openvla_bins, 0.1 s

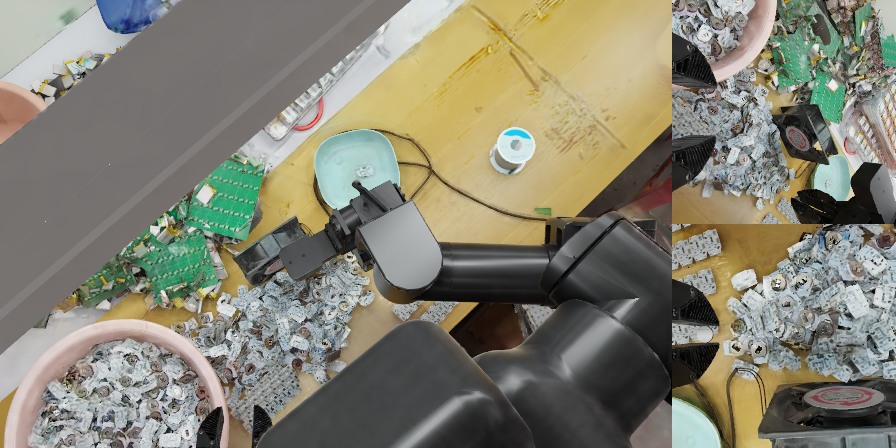R 43 49 1133, 0 26 97, -48 -85 23, 15. L -133 264 946, -4 -51 86, 100 -5 2, 42. Camera 1168, 0 -24 -97

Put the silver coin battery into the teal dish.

124 106 133 128 128 128 19 128 128 128 128 128 128 105
